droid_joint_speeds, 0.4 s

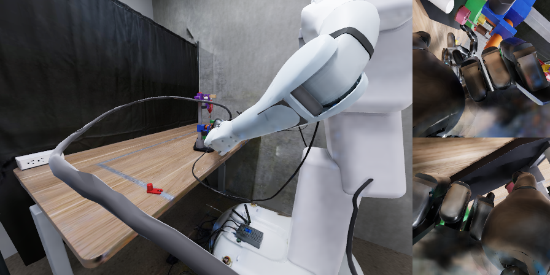R joints -75 -32 -31 -124 -26 -32 -9, 446 -17 56, 31 70 -65, -91 41 1, 41, tips -26 -136 246, -24 -188 246, -5 -143 145, 21 -137 143, 37 -147 131. L joints 68 61 30 -107 90 -8 47, 375 73 79, 54 -49 -68, 33 -63 71, 37, tips -45 143 232, -44 191 230, -20 155 132, 0 156 130, 15 166 116. Camera 20 779 294, 52 -82 -26, -84 -54 0

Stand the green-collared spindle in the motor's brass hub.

[-0.06, -0.30, 0.15, -0.36, -0.07, -0.36, 0.32, 0.54, 0.000, 0.000, 0.000, 0.000, 0.000, 0.000, 0.000, 0.000, 0.000, 0.000, 0.000, 0.000, 0.000, 0.000, 0.000, 0.00, 0.00, 0.00, 0.00, 0.00, 0.00, 0.00, 0.58, 0.000, 0.000, 0.000, 0.000, 0.000, 0.000, 0.000, 0.000, 0.000, 0.000, 0.000, 0.000, 0.000, 0.000, 0.000]
